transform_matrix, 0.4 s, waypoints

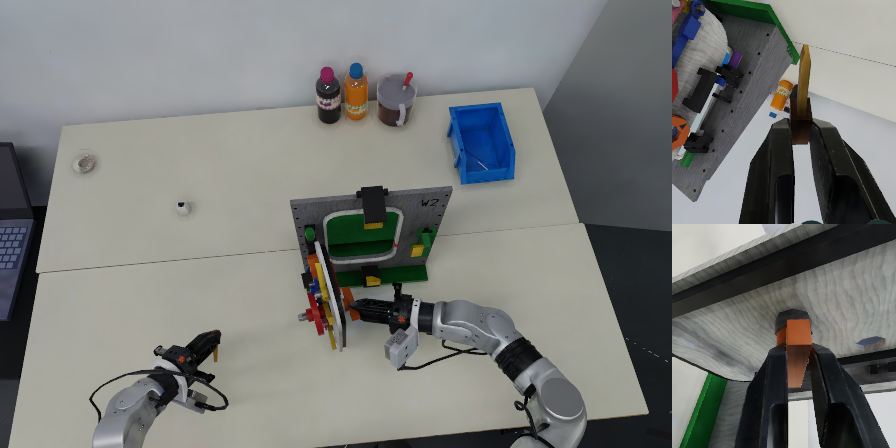R 325 -14 184, 26 94 -20, 39 8 92, 11. L 308 236 151, 70 -54 -47, 36 83 -42, 9. Camera 79 22 1017, 44 -2 -90, -8 -100 -2
right matrix: -0.882 0.389 0.265 0.325 0.320 0.084 0.944 -0.014 0.345 0.917 -0.199 0.184; gripper: 0.011
left matrix: -0.616 0.359 0.701 0.308 -0.127 0.833 -0.539 0.236 -0.777 -0.421 -0.468 0.151; gripper: 0.009

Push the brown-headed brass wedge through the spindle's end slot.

right matrix: -0.882 0.390 0.265 0.325 0.320 0.084 0.944 -0.014 0.345 0.917 -0.199 0.184; gripper: 0.000
left matrix: -0.413 0.663 0.624 0.329 -0.295 0.551 -0.781 0.173 -0.862 -0.507 -0.031 0.203; gripper: 0.000
